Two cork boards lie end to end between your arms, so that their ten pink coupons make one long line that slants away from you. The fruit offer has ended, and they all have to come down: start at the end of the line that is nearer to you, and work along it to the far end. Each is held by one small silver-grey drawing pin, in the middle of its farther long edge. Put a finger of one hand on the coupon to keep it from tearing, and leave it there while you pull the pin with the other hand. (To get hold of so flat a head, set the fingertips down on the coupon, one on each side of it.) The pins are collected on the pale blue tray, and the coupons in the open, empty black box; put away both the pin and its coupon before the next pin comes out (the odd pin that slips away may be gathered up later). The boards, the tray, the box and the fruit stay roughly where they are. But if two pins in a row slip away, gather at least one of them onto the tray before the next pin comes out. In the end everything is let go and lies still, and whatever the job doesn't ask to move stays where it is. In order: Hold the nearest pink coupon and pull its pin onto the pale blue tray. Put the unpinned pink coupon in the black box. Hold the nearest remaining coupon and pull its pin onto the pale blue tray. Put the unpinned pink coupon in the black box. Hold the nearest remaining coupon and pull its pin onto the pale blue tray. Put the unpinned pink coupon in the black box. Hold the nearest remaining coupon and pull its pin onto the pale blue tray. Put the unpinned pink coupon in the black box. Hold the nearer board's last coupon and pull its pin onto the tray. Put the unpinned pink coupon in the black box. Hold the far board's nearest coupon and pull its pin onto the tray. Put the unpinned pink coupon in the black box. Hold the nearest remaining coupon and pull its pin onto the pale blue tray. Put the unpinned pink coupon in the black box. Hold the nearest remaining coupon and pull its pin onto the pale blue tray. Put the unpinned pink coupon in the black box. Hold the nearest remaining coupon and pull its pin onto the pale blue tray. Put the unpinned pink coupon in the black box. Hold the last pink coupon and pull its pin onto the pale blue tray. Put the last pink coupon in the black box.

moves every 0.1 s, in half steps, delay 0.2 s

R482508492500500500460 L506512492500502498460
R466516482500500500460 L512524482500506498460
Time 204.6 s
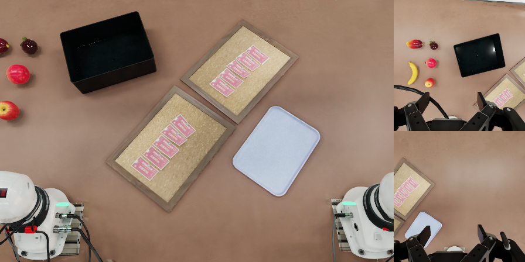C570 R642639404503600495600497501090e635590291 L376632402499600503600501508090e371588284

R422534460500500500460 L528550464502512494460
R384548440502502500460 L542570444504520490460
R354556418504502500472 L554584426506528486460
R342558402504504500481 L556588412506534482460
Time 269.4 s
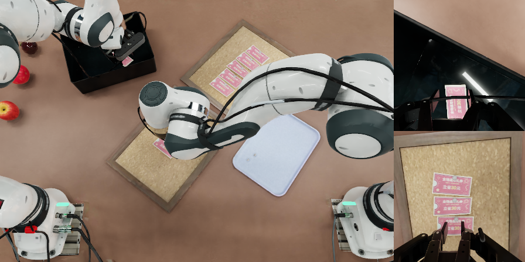C570 R471749330500600500576500435029e575626307 L426751418501600500430501428059e387613329

L528358376500498498460
L534404334498498496460
L540458304490498490477
L542492292484498486485
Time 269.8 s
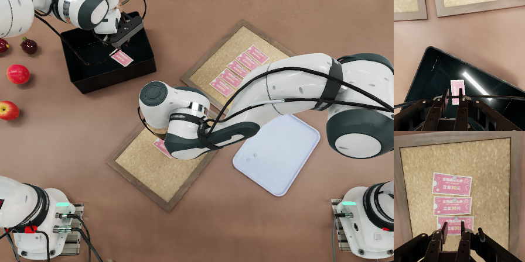C570 R471749330500600500576500435029e575626307 L432724408502600500429501429015e384601314

L540518296474500478500
L538532304470502470500
L534548316462504462500
L532558324458506460500
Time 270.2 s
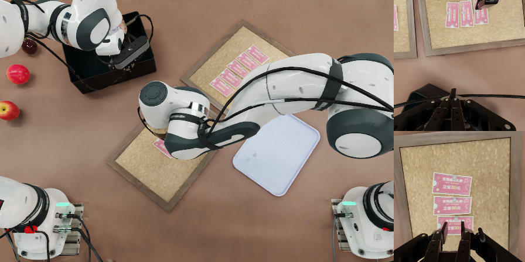C570 R471749330500600500576500435029e575626307 L441724382510599488429499430000e383594303

L532568332456506458500
L536574340454506458500
L540582362454506460500
L542586380456506462500
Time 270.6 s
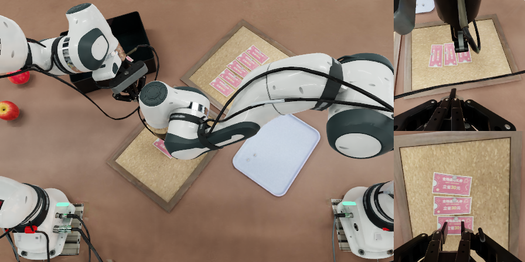C570 R471749330500600500576500435029e575626307 L450734352533586462425499434000e384594303

L540580410462504468500
L538572430468502472500
L530552458478498482500
L524536476486498488500e492538558
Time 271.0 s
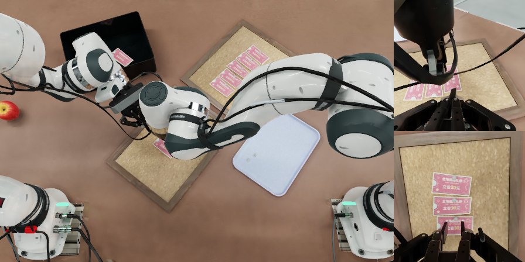C570 R471749330500600500576500435029e575626307 L456745334545569443422500437000e385600314

L514518492492496494500e488522532
L506506500
L498504504
L494504502
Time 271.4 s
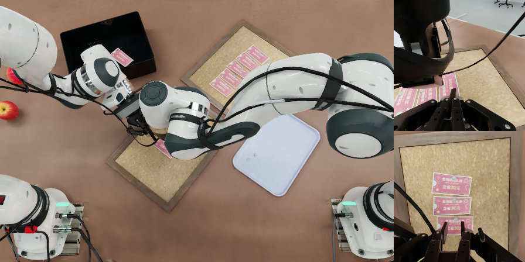C570 R471749330500600500576500435029e575626307 L459749331549562439422500438000e386605322

L494504498
L494504498
L494504498
L494504498
L494504496
L494504496
L496502496
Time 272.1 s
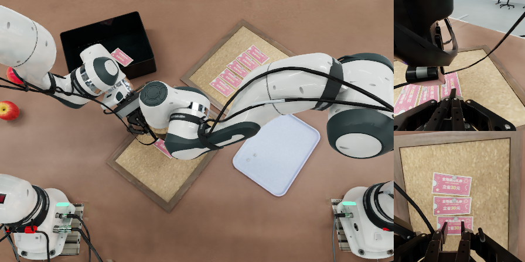C570 R471749330500600500576500435029e575626307 L459749332550562439423500437000e385606322

hold
hold
hold
hold
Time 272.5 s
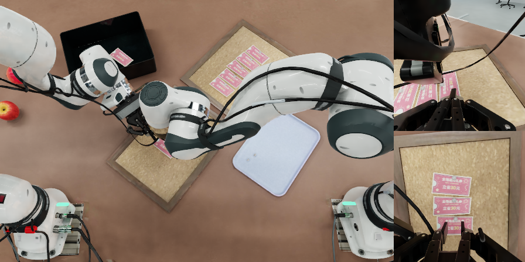C570 R471749330500600500576500435029e575626307 L459750332550562440423500436000e385606322

R500516498 L502510496
R500532496500502500500 L506522492
R500546494500504500500 L508532488
R496554496500506502500 L512538486
R492554500500506502500 L510538490
R488552504502506502500 L510534494e494528532
R484544506502506502500 L508526498e490524530
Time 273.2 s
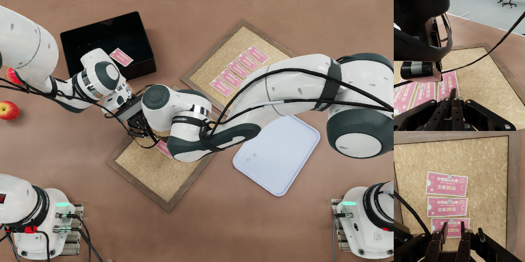C570 R473752328501600499577499436029e575626307 L459753330550563440424499435000e385607324

R484536506502506502500 L508518502
R482530506502506502500 L502514504
R482526506504506502500 L498512504
R482524508504506502500 L500512504502506498500
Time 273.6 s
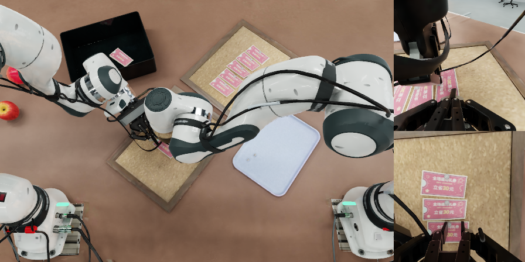C570 R474756328501600498576498436029e574628308 L460756329551563441425499434000e385609326

R482524508504506502500 L500512504502506498500e484516520
R482524506502506502500 L500512502502506498500e482518522
R482526506502506502500 L498512502500506498500
R482524506502506502500 L494512500498506500500
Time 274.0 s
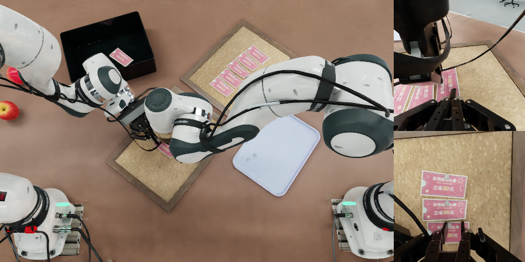C570 R473756328501600499576498435029e574628308 L461756330551563441425500434000e384610327

R482522506 L496510500
R484516504 L498510500
R488510502 L498508500
R494508502 L498508500
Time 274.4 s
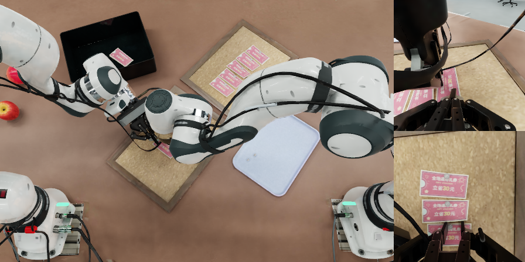C570 R472758329500600499575500434029e573630308 L460756329550563440423501436000e382611329

R498508500 L498508502
R500506500500500498471 L498508500
R502504500500500498471 L498508500
R502504500500500498472 L498508500
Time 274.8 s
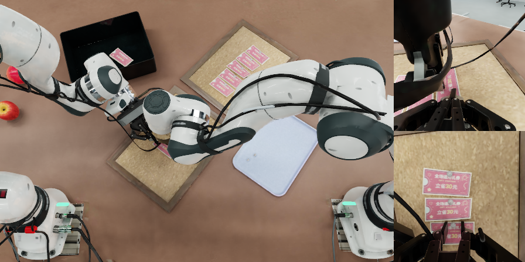C570 R471758329500600500575500433029e572630308 L460756329550563440423500436000e382611329

R506506500500500498488 L498508500e492508510
R508506498500500498491 L498508502e492508510
R508506498500500498491 L498508502
R508506498500500498491 L498508502
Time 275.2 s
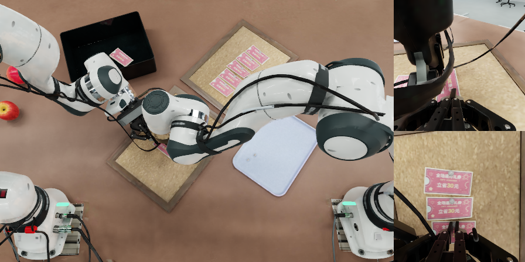C570 R470758329499600500574501433009e572631308 L460756329550562439423500437000e382611329

R508506498 L498508502
R508506498 L498508502
R508506498 L498508502
R508506498 L498508502
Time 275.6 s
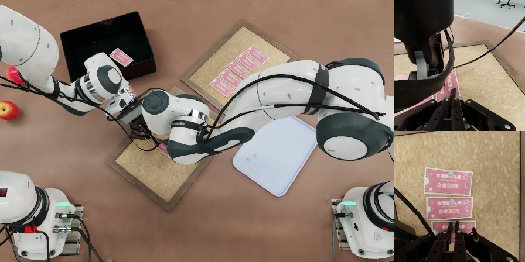C570 R470758329499600500574501433009e572631308 L460756329550562439423500436000e381612330

R508506498 L498508502
R508506498 L498508502
R508506498 L498508502
R508506498 L498508502
R506498498 L498508502
R504488498 L498508502
R504476498 L498508502
R504464498 L498508502
R514442496 L498508502
R522422494 L498508502e484508510
R576414480 L498508502e482508512
R628408466 L500508502
R682422452 L500508502
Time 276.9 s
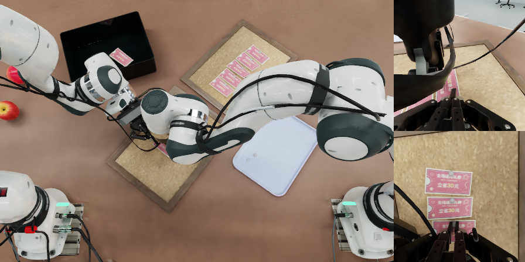C570 R470755329500600501575501433009e574627307 L460756329549562439422500437000e380612330

R720440440 L500508502
R742454434 L500500500
R746462430 L500494500e488494496
R746466430 L500488502e484492494
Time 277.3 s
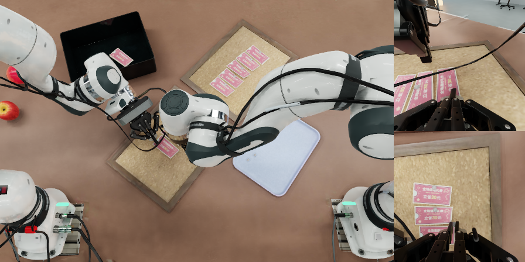C570 R487750325500600502575501434009e582616304 L460756329550561439423500436000e378613331

R742466432 L498482504
R738468436 L494482514
R736470442 L490480520
R712490452 L492484522
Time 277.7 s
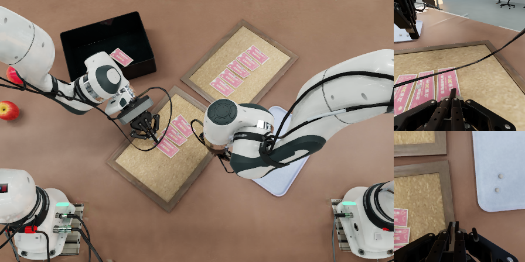C570 R515750317500600500574500433009e597602297 L460756330550562439423500436000e377613332

R690512460 L494486526
R642524472 L496490522
R602528482 L498494518
R566520494 L502496510e488508508
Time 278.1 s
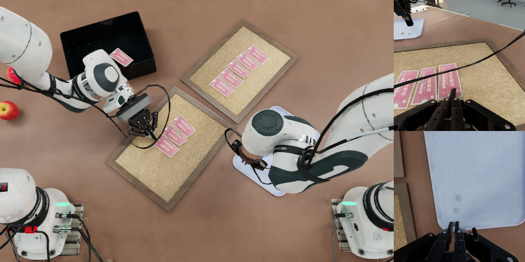C570 R540751309500600499574499433009e608594289 L459756333550563440423500436000e375613332

R544512504 L506496504e488508508
R534510502 L506498504
R530510498 L506500504
R530510496 L506500504
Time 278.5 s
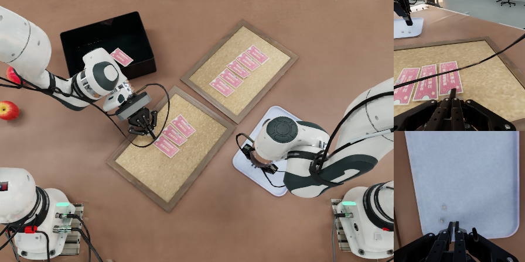C570 R547755308500600500575500434009e608594289 L458757334549563440423500436000e374614333

R528508494 L506500504
R528506494500500500520 L506500504
R526506494500500500520 L506500504
R526504494500500498520 L506500504
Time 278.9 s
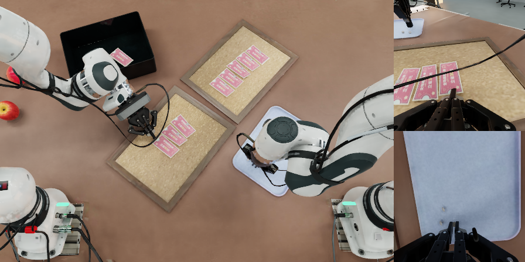C570 R547756309499600500575500433009e608594291 L458757334550562440423500436000e374615333

R528504494500500498510 L506500504
R528502496 L506500504
R528502496 L506500504
R526500496 L506500504
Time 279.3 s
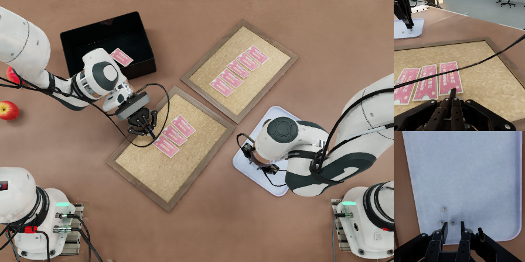C570 R548756309499600500575500434029e607595291 L458757334550562440423500436000e374615333

R520498496 L506500504
R512496500 L506500504
R506494502 L506500504
R504492506 L506500504
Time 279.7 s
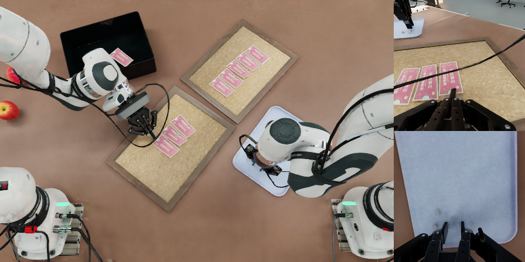C570 R550757307500600499575499433029e608594291 L458757334550562440423500436000e374615333

R504492506 L506500504
R504492504 L506500504
R502492504 L506500504
R502492504 L506500504
R502494504 L506500504
R502496502 L506500504
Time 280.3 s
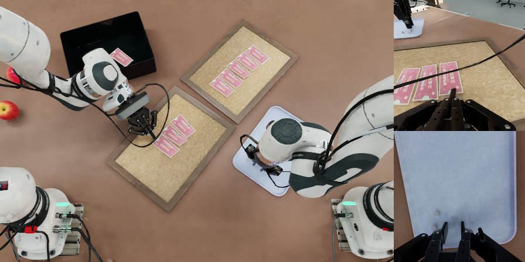C570 R550757308500600500575500433029e608594291 L458757334550562440423500436000e374615333

L506500504
L506500504
L506500504
L506500504
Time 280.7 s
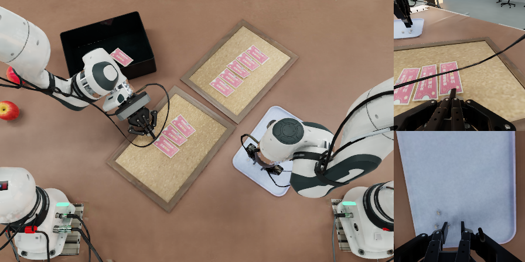C570 R551756308499600500575501433029e609594290 L458757334550562440423500436000e374615333

L504500502
L502500498
L504500496
L506500494
L508500492
L510500490
L512500486
L514500484
L516500480e496504504
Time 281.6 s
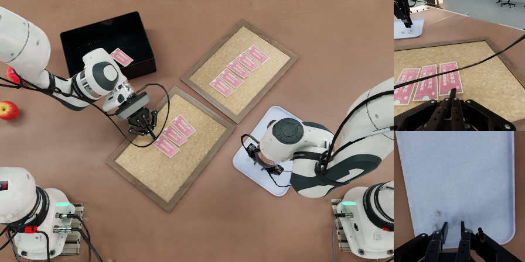C570 R551756308500600500575500434029e609594290 L458757334550562440423500436000e373615333

L518500478e496502502
L518500474
L516500472
L514500470
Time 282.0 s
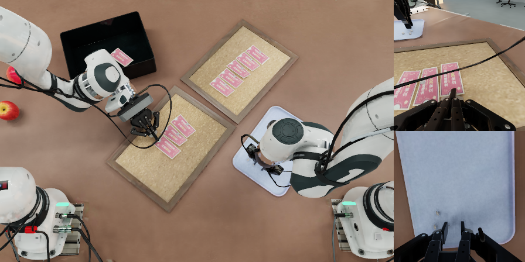C570 R551756308500600500575500434029e609594290 L461757333550562440423500436000e373615334

L514500468
L514500468
L516500466
L512500472
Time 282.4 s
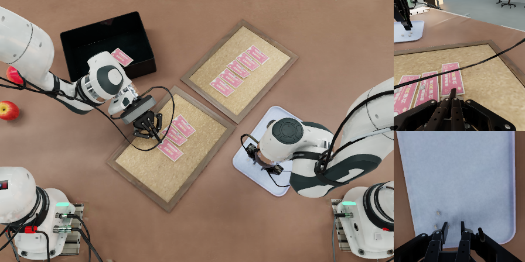C570 R551756308500600500575500434029e609594290 L463757330550562440423500436000e373616335

L506500476
L504496480
L502494482
L502480482
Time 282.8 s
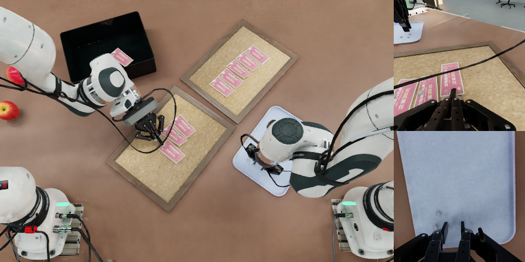C570 R551756308500600500575500434029e609594290 L465757329550562439423500437000e374617335

L502468484
L502460484508498510540e510448450
L500454488516494518540e520428428
L512448476534492534540
L520446462550490550540
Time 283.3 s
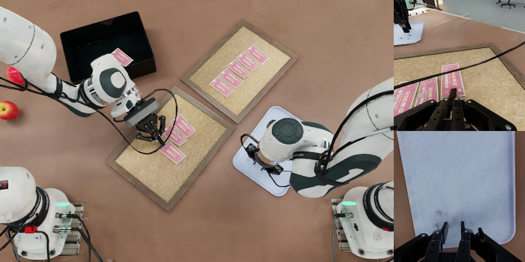C570 R551756308500600500575500434029e609594290 L466756328550563440423500436009e375615334

L532456444564488564536
L528470442566492568522
L522470452560494556509
L514472472554494546500
